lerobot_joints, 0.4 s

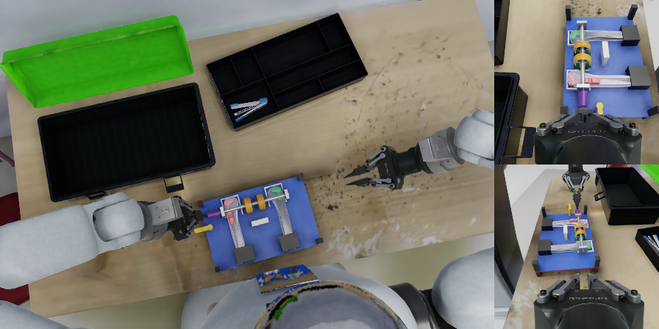R joints -19 9 -64 104 30 13 -39, 258 -210 129, 2 74 -67, 100 -3 0, 13. L joints -4 -31 99 -113 -41 17 10, 259 111 51, 3 -50 -86, -100 -5 0, 0. Camera 95 49 1343, 20 -4 -98, -21 -98 0
{"right_j1.pos": -19.4, "right_j2.pos": 9.2, "right_j3.pos": -64.4, "right_j4.pos": 104.2, "right_j5.pos": 30.4, "right_j6.pos": 13.4, "right_j7.pos": -39.3, "right_grip.pos": 13, "left_j1.pos": -4.5, "left_j2.pos": -30.5, "left_j3.pos": 99.3, "left_j4.pos": -112.5, "left_j5.pos": -40.6, "left_j6.pos": 17.1, "left_j7.pos": 9.8, "left_grip.pos": 0}

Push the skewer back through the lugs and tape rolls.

{"right_j1.pos": -19.4, "right_j2.pos": 9.2, "right_j3.pos": -64.4, "right_j4.pos": 104.2, "right_j5.pos": 30.4, "right_j6.pos": 13.4, "right_j7.pos": -39.3, "right_grip.pos": 12, "left_j1.pos": -3.6, "left_j2.pos": -30.6, "left_j3.pos": 97.9, "left_j4.pos": -112.8, "left_j5.pos": -40.5, "left_j6.pos": 17.9, "left_j7.pos": 9.9, "left_grip.pos": 0}
